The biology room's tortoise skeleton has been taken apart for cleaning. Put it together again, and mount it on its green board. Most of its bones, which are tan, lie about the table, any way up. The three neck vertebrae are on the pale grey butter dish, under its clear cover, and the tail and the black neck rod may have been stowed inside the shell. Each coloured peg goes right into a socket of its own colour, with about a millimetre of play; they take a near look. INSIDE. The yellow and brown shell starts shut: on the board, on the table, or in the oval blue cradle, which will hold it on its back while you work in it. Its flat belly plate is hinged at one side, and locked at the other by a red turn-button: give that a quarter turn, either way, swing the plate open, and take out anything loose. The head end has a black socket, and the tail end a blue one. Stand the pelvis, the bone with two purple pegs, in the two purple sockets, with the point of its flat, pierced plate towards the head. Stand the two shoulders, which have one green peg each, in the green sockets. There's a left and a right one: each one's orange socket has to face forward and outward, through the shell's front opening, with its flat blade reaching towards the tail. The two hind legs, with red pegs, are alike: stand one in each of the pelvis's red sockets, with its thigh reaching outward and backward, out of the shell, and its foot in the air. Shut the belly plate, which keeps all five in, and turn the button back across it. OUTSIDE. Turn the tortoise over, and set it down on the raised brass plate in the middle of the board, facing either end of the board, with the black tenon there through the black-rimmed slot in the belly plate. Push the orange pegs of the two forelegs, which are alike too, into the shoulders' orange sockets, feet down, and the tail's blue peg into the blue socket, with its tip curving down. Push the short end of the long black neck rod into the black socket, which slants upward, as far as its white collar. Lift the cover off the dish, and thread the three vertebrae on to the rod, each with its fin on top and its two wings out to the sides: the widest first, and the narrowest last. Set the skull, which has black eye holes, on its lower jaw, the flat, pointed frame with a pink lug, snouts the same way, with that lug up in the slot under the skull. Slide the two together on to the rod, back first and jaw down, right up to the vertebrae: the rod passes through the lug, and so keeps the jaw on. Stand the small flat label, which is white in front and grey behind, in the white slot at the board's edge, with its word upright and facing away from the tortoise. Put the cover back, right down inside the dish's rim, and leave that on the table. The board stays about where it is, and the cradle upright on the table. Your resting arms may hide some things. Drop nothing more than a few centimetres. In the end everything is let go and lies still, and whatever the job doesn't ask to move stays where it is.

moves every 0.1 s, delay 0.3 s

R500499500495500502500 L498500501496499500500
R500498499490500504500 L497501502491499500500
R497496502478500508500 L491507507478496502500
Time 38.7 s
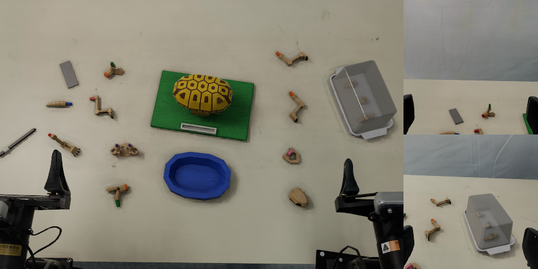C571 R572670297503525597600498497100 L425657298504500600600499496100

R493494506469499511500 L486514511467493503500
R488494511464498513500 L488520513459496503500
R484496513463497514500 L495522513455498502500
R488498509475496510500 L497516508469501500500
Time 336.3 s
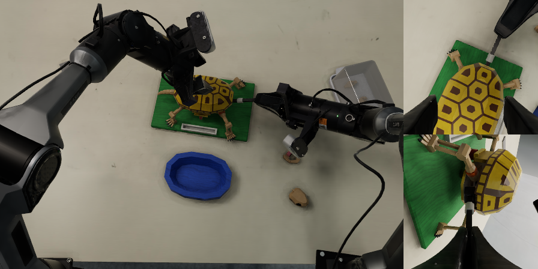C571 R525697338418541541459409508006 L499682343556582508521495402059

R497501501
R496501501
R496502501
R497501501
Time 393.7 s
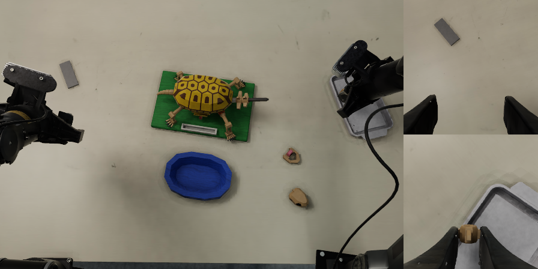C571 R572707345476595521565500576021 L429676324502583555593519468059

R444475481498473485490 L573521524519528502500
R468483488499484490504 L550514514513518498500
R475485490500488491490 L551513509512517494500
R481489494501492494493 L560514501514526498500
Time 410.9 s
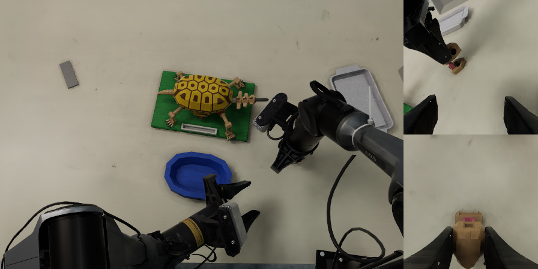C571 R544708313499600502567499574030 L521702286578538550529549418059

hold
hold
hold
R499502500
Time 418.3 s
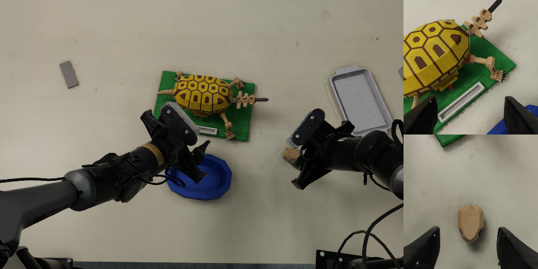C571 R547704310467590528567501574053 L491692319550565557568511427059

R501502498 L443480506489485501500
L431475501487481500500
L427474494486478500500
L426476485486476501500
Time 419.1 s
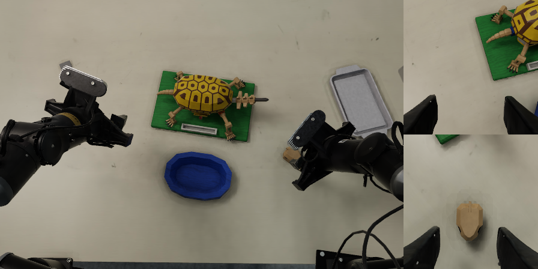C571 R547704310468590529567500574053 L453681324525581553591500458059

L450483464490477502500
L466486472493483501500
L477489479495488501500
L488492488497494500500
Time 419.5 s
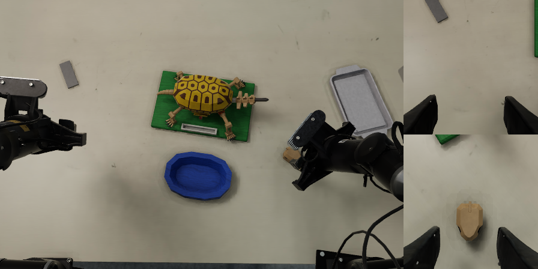C571 R547704310468590529567500574053 L430675314508589546599498487059

L494493494499497500500
L497494497
L498494498
L498494498
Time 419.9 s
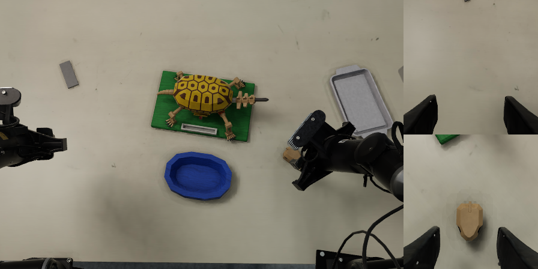C571 R547704310468590529567500574053 L422673307500592540600499502059

L498494498
L499495499
L499497499
hold
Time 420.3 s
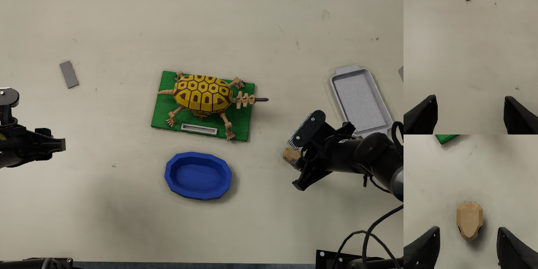C571 R547704310468590529567500574053 L421672307500592540600499503059

hold
hold
hold
R498507502
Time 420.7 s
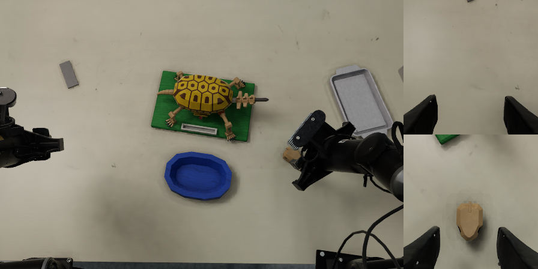C571 R547704310468590529567500574053 L421671307500592540600499503059

R495514505
R492524508
R491531509
R492529508
R494525507
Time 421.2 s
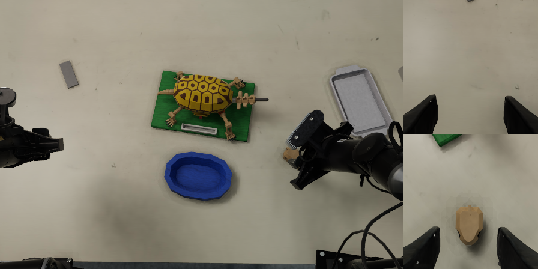C571 R546706311468590530568500574053 L421671307500592540600499503059

R496516504
R498509501
R499505500
R499504499
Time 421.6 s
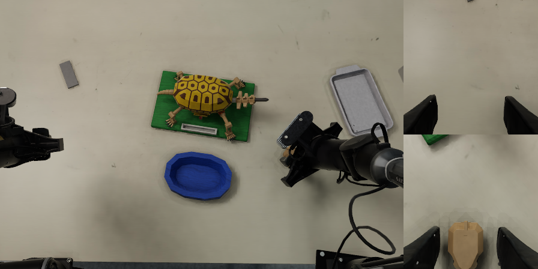C571 R544714314469590530568499573053 L421671307500592540600499503059

R499504499499499500469
R500504499499499500469
R500503499499499500481
R499502499499500500493
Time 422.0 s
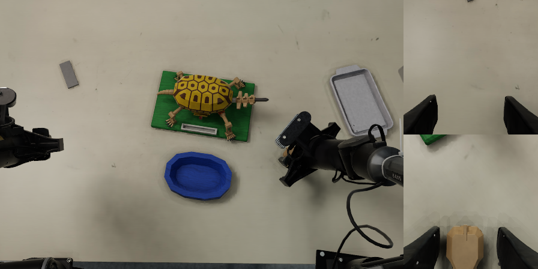C571 R544715314469590530568499573047 L421671307500592540600499503059

R499502499499500500493
R500502499499500501493
hold
R499502499
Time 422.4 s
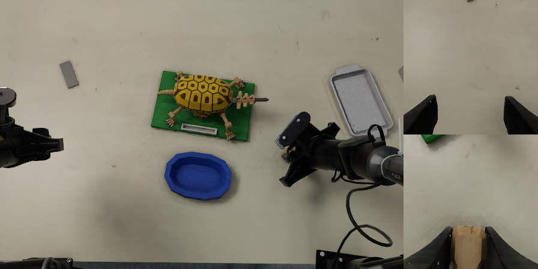C571 R544715314469590530568499574030 L421671307500592540600499503059

R499501499
R499501499
R499502499
R499501499
R500501499
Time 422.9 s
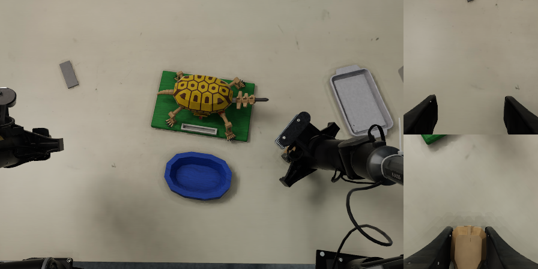C571 R544715314468590530568499574030 L421671307500592540600499503059

R499501499
R499501499
R499501499
hold
R499501499
hold
R500494499 L502502506501504502500
R500487499 L504503512503508504500
R494475504500497501490 L511508527507518509500
R488463511502493503490 L517513541510528513500
R475450525502483503490 L527517548513536516500
R466444531501473502490 L533521549514540518500
R477448536498468491490 L542522545515541519500
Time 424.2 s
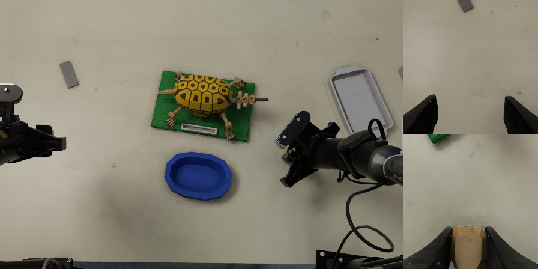C571 R543713313468591527566501575030 L422671311499589545600505492059

R491458535495466481490 L547520542516542519500
R508481534494472473490 L556521536517540515500
R518497534495477470490 L563521532518538512500
R512504526497486478490 L572522523518531503500
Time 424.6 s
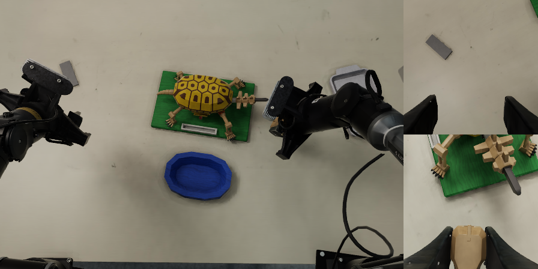C571 R534697325462591517541501591030 L433677326505582557584527453059

R503504518499492486490 L568520517516522499500
R498499509501497494490 L552516508510515494500
R497495505502499498490 L555515500511520496500
R499493504 L566518494514528498500
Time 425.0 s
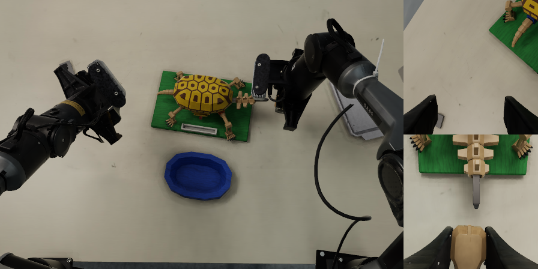C571 R537697335486599503516499599030 L453683336521571567555548432059

R500492504 L576519483519536503500
R500492504 L576518477522538506500
R500492504 L572515467525539507500
R500493503 L569515461525538506500
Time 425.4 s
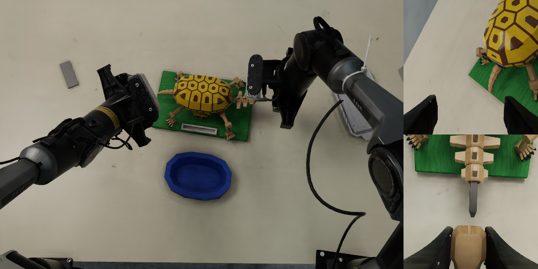C571 R536699336489599502514500599030 L471688338539560569539557428059

R500494502 L559512459523534503500
R500495501 L549511459520529502500
R500495501 L534508467514521500500
R500497500 L522506474509514500500
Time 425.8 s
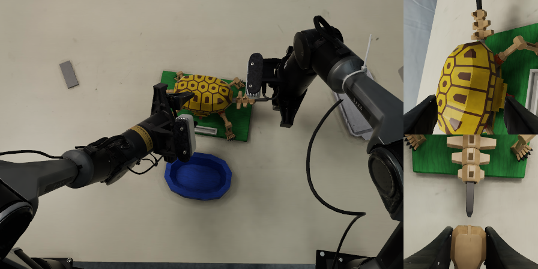C571 R536698336489599503514499599030 L494692329564547561504577437059

R500498500 L511505484504507499500
L505505490501504500500
L502505493
L501505494
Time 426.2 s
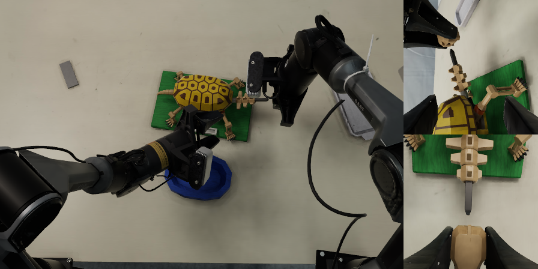C571 R536697337489599504514498599030 L505694320576538552489587452059

L501505494
L501505494
L500505495
L500504496
L500501498
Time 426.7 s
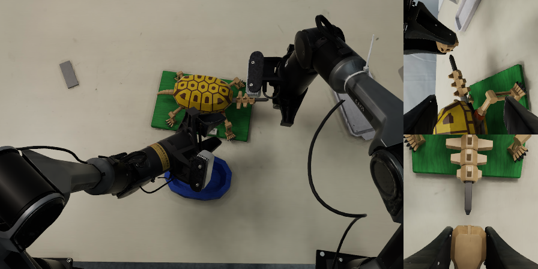C571 R536697337489599504514498599030 L506694319577538551489587453059

hold
hold
hold
R497501500499499499490
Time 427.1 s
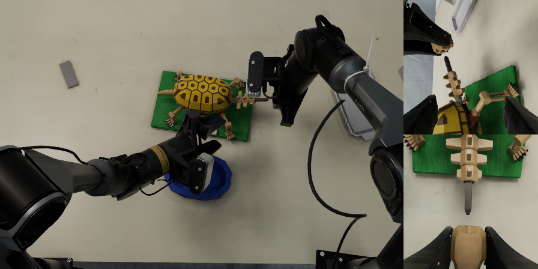C571 R536697337489599504514498599030 L506695318577538550488587452059

R493501500
R494501500
R496503500
R498505500
R499505501
R498505501
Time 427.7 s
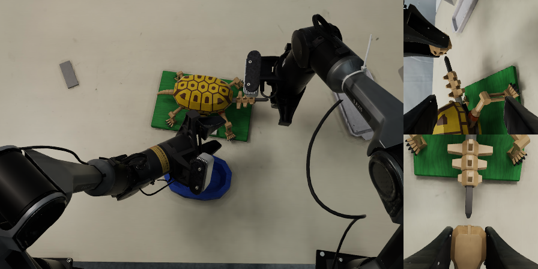C571 R535696337489599504513497599030 L506695318577538550488587452059

R497505501
R497504501
R496503501
R495502501
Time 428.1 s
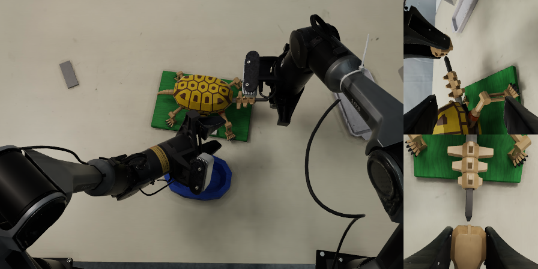C571 R535696337490599504514498599030 L506695318577538550488587452059

R494503501499499499490
R495503501
R497502500
R499502500
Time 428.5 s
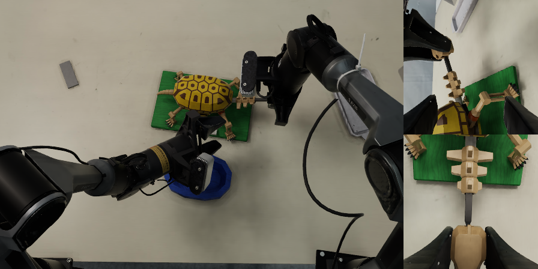C571 R534697337490599503514498599030 L506695318577538550488587452059

hold
hold
hold
hold
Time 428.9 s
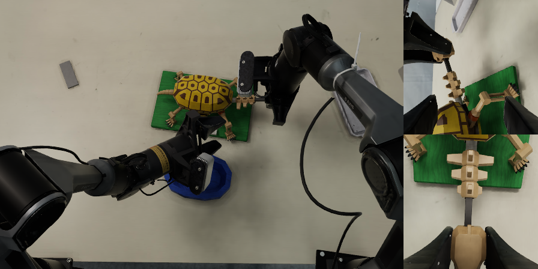C571 R533697337491600503513499599030 L506695318577538550488587452059

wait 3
R498500500
R496500500
R493501501500500499490
R490501501
R489502501
R488504501
R490504501
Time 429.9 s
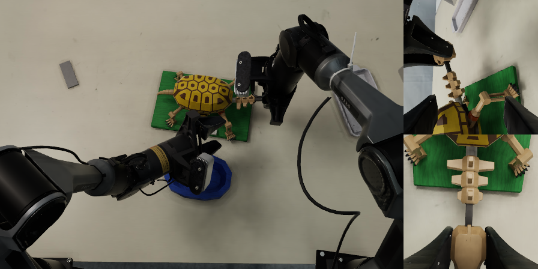C571 R531698337491600502513499599030 L506695318577538550488587452059

R492503501
R496501501
R498500501
hold
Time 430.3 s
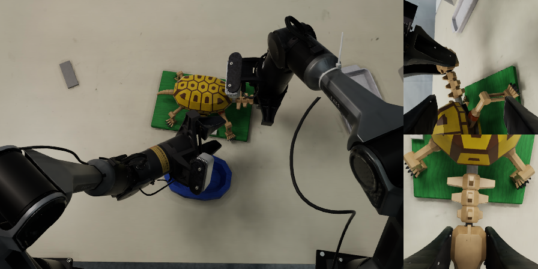C571 R528699338492600502512499599030 L506695318577538550488587452059

hold
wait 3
R499500501501500500514
R499500501501500500512
R500500500500500500508
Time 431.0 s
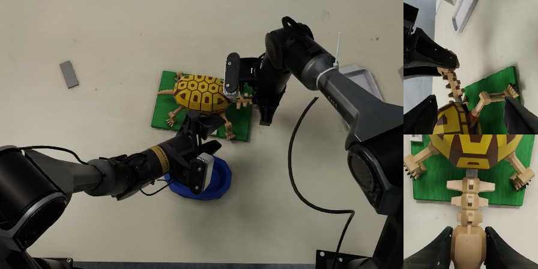C571 R527699338492600502513499599030 L506695318577538550488587452059

hold
hold
hold
R502490500
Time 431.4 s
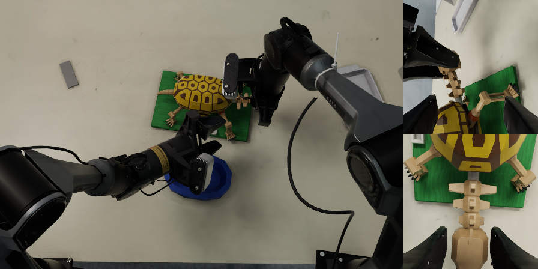C571 R527699337492600502512499599041 L506695318577538550488587452059

R503481499
R504475499
R505471497
R505478498
R504486499
R504493499
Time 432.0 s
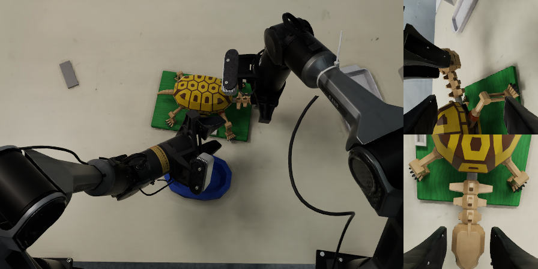C571 R526695338492600502512499599041 L506695318577538550488587452059

R504495500
R504496500
R504496500
R503496500
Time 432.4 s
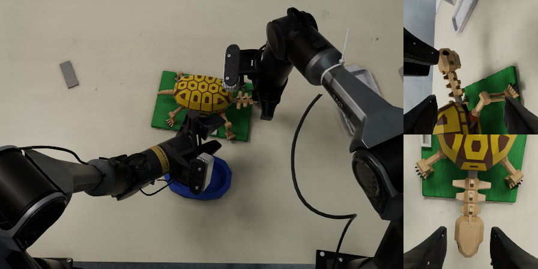C571 R527692338492600502512499599041 L506695318577538550488587452059

R502497500
hold
hold
hold
hold
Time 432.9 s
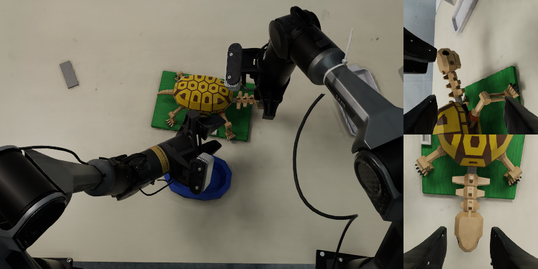C571 R527691338492600502513499599041 L506695318577538550488587452059

R504496499500503500500 L502496503496499499490
R509493498501507501500 L503491507492498499490
R524485495502517502500 L497477521486493500494
R536479490504526503500 L491465535482487501500
R548475484505536504500 L475462549483479503500
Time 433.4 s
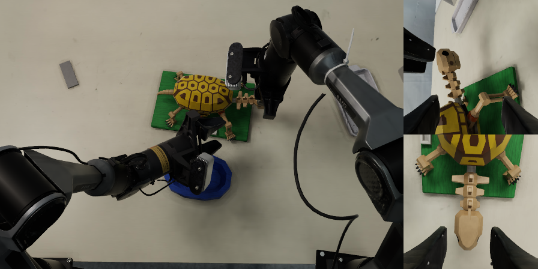C571 R528690338492600502513499599041 L506695318578539550489586451056

R553473481507541505500 L462466556486473506500
R554475476508544506500 L449479559488470508500
R553478473508545506500 L443488560490469509500
R550483469508545507500 L438501558491470511500
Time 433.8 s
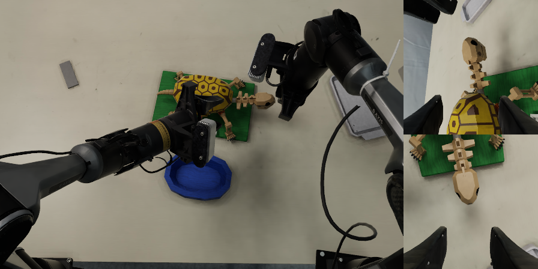C571 R540681334491599510542495591041 L504684328571548552496576435050

R547487467509544508500 L436509556492472512500
R544492464509544509500 L433516551491473513500
R541496463510544509500 L430519547489474513500
R534500466509539509500 L429520538485470507500
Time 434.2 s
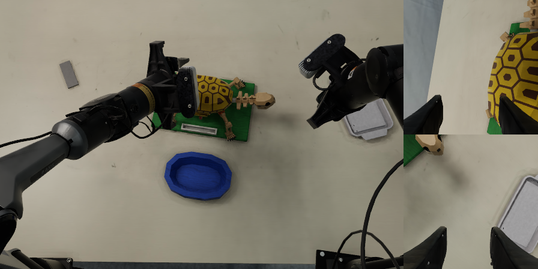C571 R558673324493597523581492558041 L487680346547559566511570429050

R528503469509535508500 L430520531483465499500
R519504479507525506500 L435521522483460492500
R512504486505518504500 L439521516483458488500
R506503495503509502500 L444520509484456485500
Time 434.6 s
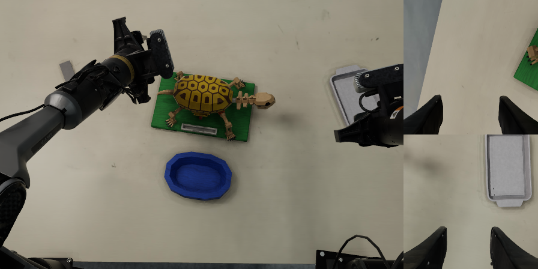C571 R571670311498594535599496514041 L466685361518571568527563427050

R503503499502504501500 L447520505484456484500
R502503501 L451520500484456484500
R501503502 L453520497484456484500
R500503502 L457520493484456483500
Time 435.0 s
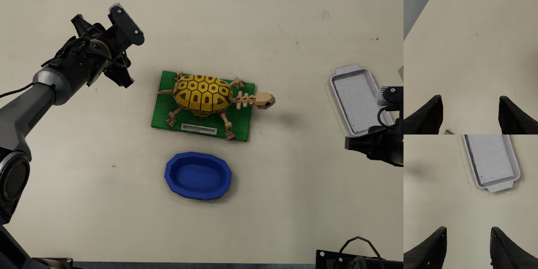C571 R574671306502592539600500495041 L447691366498581559564546439050

R499503502 L460519491484456483500
R499502502 L464518488484456482500
R500502501 L467517486484457482500
L472515485485459483500
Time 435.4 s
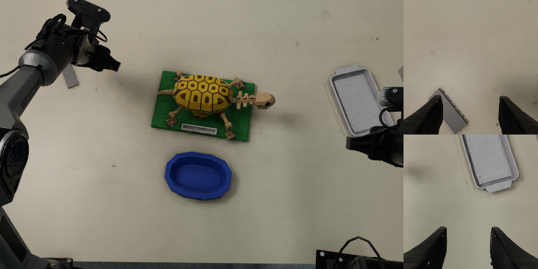C571 R575671306502592540600500494041 L433697366488590542593525472050

L476513484485461484500
L484510487488470487500
L490507490490478490500
L496504494494488494500
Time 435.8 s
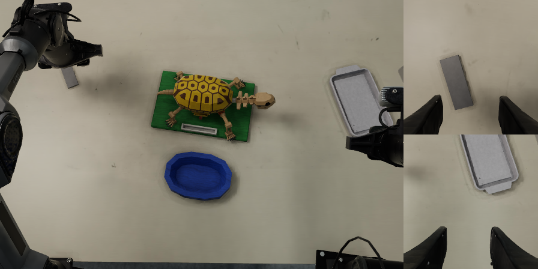C571 R575671306502591541600500494041 L423701363489596524599508511050

L498502496496494497500
L499501497498498498500
L500501498
hold
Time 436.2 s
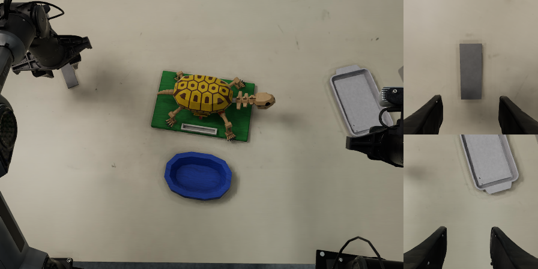C571 R575671306502591541600500494041 L419703360495599513593500538050

L500501498
hold
hold
hold
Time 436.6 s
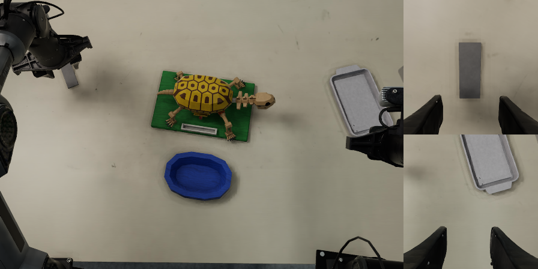C571 R575671306502591541600500494041 L419703360496599513592499539050

hold
hold
hold
L499508501
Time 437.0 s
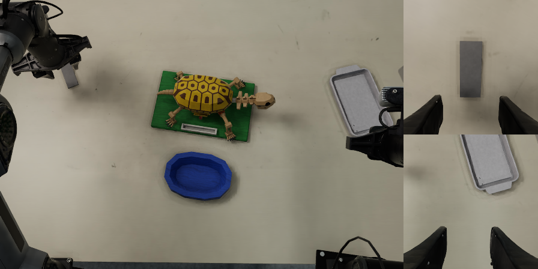C571 R575671306502591541600500494041 L419703360496599511592499540050

L499516502
L499527503
L499534504500499501500
L499533504
L499529504
L499517503
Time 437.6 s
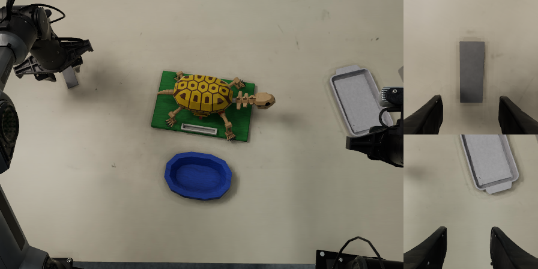C571 R575671306502591541600500494041 L419708360496599510592499539050

L500509502
L500503501
L500502501
L500502501501500500468
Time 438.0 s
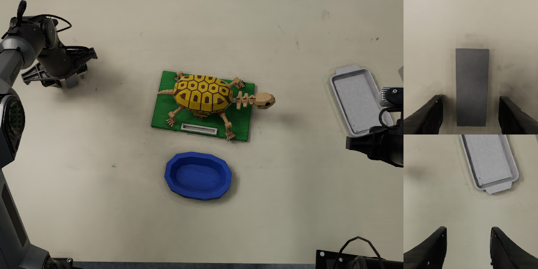C571 R575671306502591541600500494041 L418716360496600509592500539050

L500502501501500500468
L500503501501500500481
L500502500501500500493
L500502500500500500493
